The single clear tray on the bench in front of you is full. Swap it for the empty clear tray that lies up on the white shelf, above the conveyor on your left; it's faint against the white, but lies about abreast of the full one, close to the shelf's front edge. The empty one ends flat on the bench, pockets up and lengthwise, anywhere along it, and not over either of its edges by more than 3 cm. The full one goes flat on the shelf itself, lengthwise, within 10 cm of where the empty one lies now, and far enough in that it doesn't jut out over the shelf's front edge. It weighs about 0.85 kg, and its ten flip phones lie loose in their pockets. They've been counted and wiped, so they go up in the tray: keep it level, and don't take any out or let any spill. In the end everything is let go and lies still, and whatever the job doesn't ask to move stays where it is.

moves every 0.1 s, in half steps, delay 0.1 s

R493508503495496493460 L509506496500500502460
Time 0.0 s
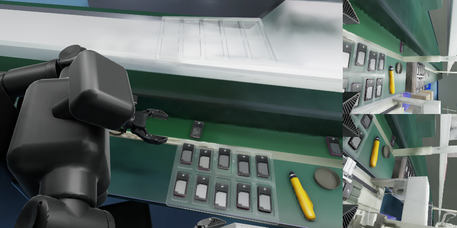C547 R548688307592526530532499405108e405664266 L500693412596529501501500400108e362637401

R487514505490490488460 L518514493501502504460
R466544515478480477460e511470429 L540526486502504511460e523544566
R455556519467472464472e527474418 L557536479501506515460e540566582
R439582526459464463488 L570536468501510515460
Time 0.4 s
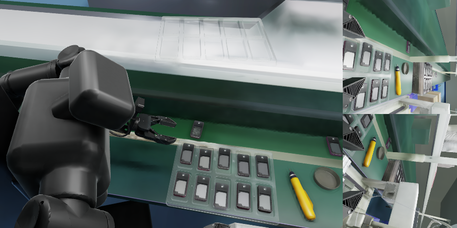C547 R544690309592513537539482410069e407661259 L505699410593537500500501400066e366644408

R440578524458462457500 L573538472501508515466
R445576521458462455500 L577536473501508515480
R449574520458464455500 L577538475501508515492e593590536
R451570518458464455500 L577540475501508515500e600582531
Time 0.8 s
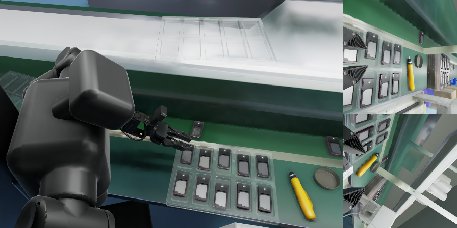C547 R531705315580499560548442435061e416663250 L518709405587549495494501400029e380662415

R453566519459464453500 L575542475503508515500
R456564517459464451500 L577540473503508515500
R455564519461464451500 L577540473501508515500
R449570528463462451500 L577540475501506515500
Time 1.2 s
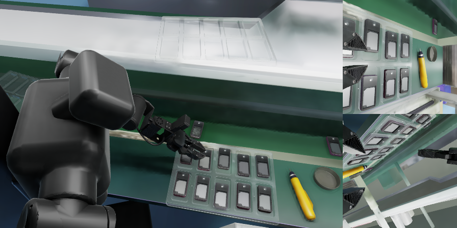C547 R518719320559495581534411470061e429668248 L532720400579560491488501401028e401677419

R443578539465460454500 L575544473501506516500
R438584550473460462500 L570546476501506513500
R437588558480462467500 L568546479500506510500e590512509
R445580560492470480500 L557554483500504508500e572506509
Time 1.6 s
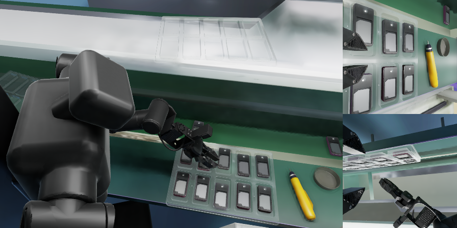C547 R505737328532501595507400499061e440672249 L546730395572569488484500401028e422684418

R455568560502478490500 L553552493
R472550545503486496500 L534542493
R487530532502492498500 L520528492
R497512514 L511512496
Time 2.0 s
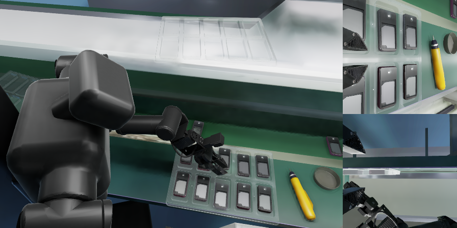C547 R496750338518500598500400500061e448678257 L555739393570570488483500401028e432684418

R501502506 L505504497e508498510
Le506498511
hold
hold
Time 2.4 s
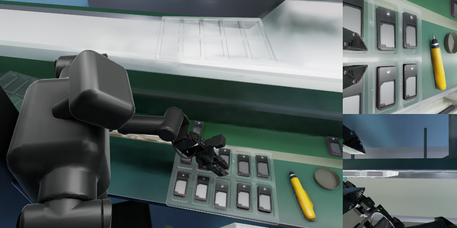C547 R496751339517500598500400500061e450679259 L556740392570570488483500402028e433684419

hold
L498512502
L496524501
L494536499
L494538499
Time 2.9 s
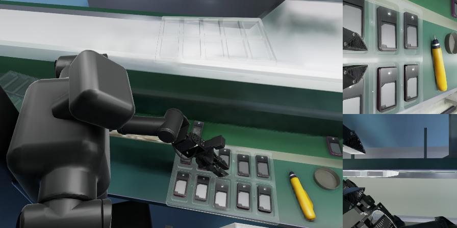C547 R496751339517500598500400500061e450679259 L556743393570570488483500401028e433684419

L494534499
L495530497e505496513
L496518497500500502473e507496518
L500506502502500502473
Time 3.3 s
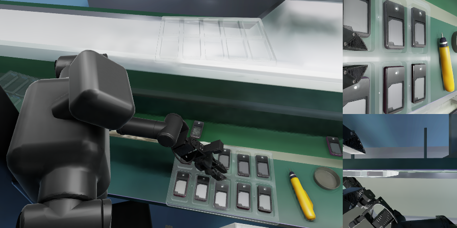C547 R496751339517500598500400500061e450679259 L555749392570570488483500401023e433684420

L502498500500500500483
L500500500500500500489
L500500500500500500489
L500500500500500500489
L494492501
L487486503
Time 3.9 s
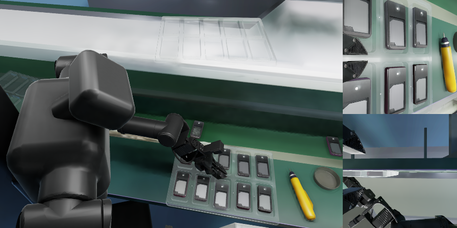C547 R496751339517500598500400500061e450679259 L555749392570571488483500402012e434684421

L462488506
L443488509
L429490510
L423488508
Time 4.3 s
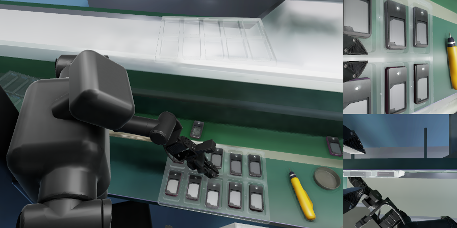C547 R496751339517500598500400500061e450679259 L545749393568572488482500402012e424682424

L420488510
L419490508
R502500511 L420488510
R503500523 L418490510
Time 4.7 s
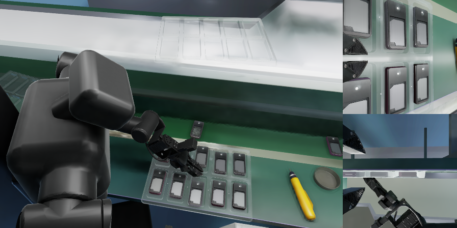C547 R496751339517500598500400500061e450679259 L529749395569572488482500402012e410678427

R507498544 L423490496
R512496562 L428488483
R512492568 L439490461
R512492568 L450490447
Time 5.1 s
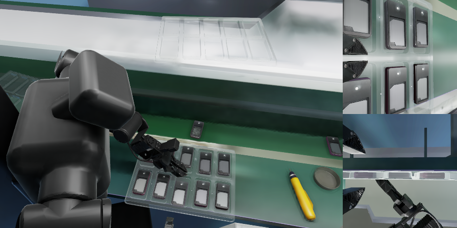C547 R497751349517501598500400501061e450681263 L510749394569572489483501401012e395670429

R512492551 L470488449
R509492537 L484488458
R505498517500500500460 L498488479
R503498507500500500460 L504488489
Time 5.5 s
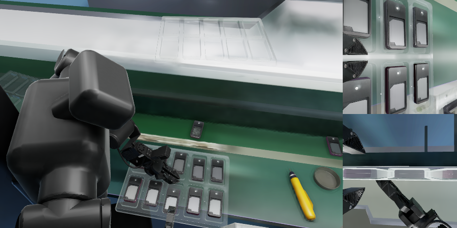C547 R499750357517500598500400500061e451682267 L504749386568572489483501402012e390668427

R502498500500500500460 L509488496
R502498500500500500467 L509488498
R502498500500500500478 L509488498
R500498500500500500483 L509488498
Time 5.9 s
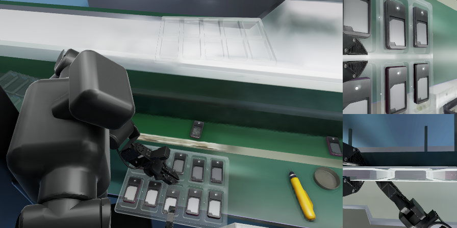C547 R499750358517500599500400500019e451682267 L503749385568572488483500402012e390668426

R500498500500500500482 L509490498
R500500500500500500482 L507492497
L505494497
L505494497
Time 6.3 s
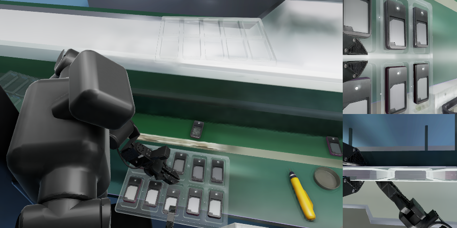C547 R499750358517500598499400500019e451682267 L503749385569572488483501402012e390668426

L505494497498500498515
L503496496498500498515
L500488498500500500512
L489494506503500507505
L510456502
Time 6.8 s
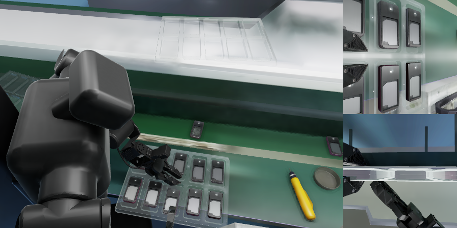C547 R499750358517501598500400501019e451682267 L505745384571570487483500402024e390668426

L522432503
L566436497503500496520
L602456493501500494520
L621476488501500494514
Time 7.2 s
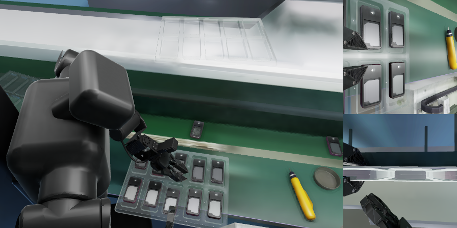C547 R499750358517501599500400501019e451682267 L515732383571570487483499402035e396672424

L625488487501500496505
L624494485501500496500
L626494485501500494500
L624498485501500496500
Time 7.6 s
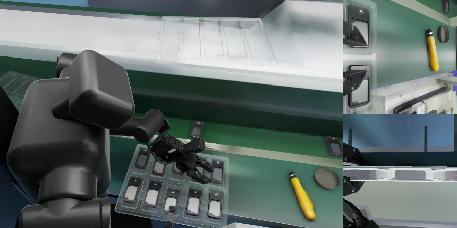C547 R499750358517501599500400501019e451682267 L540728379574566487483500401045e418683417

L622496485500500498500
L624496485501500496500
L623496487501500496500e615488495
L621498487501500496500e615478499
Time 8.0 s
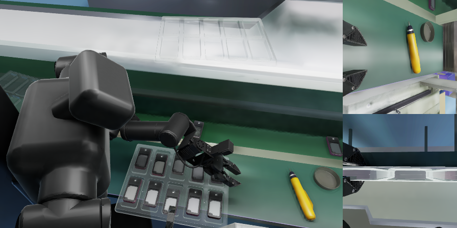C547 R499750358517501599500400501019e451682267 L566725375577563486483499402045e442685412

L624496491
L621492487500500498500
L620484490501500496500
L613472497e609440496
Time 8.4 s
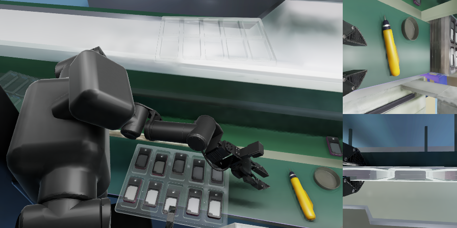C547 R499750358517501599500400501019e451682267 L592722371579559485482499402045e465678409

L608458500502500500500e608428500
L601430513
L588418510
L572404517502502502500
